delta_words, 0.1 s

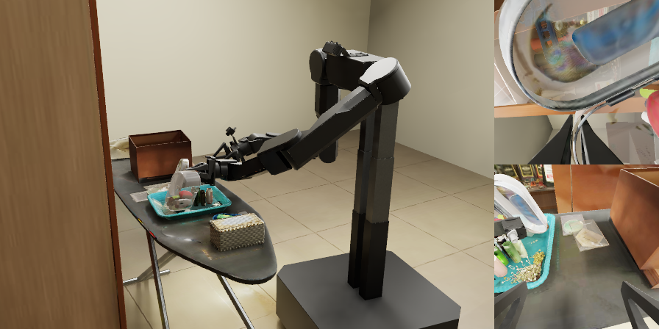R -113 716 2008, -88 36 -30, -32 2 95, 99. L -207 673 1777, -88 -15 -45, -4 97 -25, 8. Camera 823, 0 34 94, 100 0 0

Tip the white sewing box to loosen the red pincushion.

L left 18 up 26 near 12 tipaway 6 cw 1 tipright 7 close 8
